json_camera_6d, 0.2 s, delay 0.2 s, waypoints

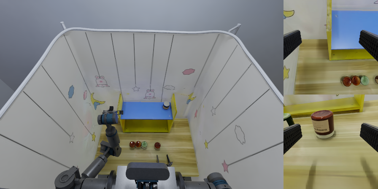R 195 584 1302, -12 -56 82, 99 2 16, 92. L -216 136 1129, 5 -2 100, 100 1 -5, 92. Camera 1449, 1 -63 -78
{"right": {"position": [0.195, 0.584, 1.302], "rotation": [0.102, -0.832, -0.546, 0.987, 0.017, 0.158], "gripper": 0.092}, "left": {"position": [-0.216, 0.136, 1.129], "rotation": [0.005, -1.000, -0.024, 0.998, 0.007, -0.055], "gripper": 0.092}}

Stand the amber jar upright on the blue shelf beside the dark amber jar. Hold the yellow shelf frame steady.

{"right": {"position": [0.181, 0.586, 1.302], "rotation": [-0.019, -0.777, -0.629, 0.986, -0.119, 0.116], "gripper": 0.092}, "left": {"position": [-0.218, 0.135, 1.130], "rotation": [0.007, -1.000, -0.028, 0.999, 0.009, -0.053], "gripper": 0.092}}
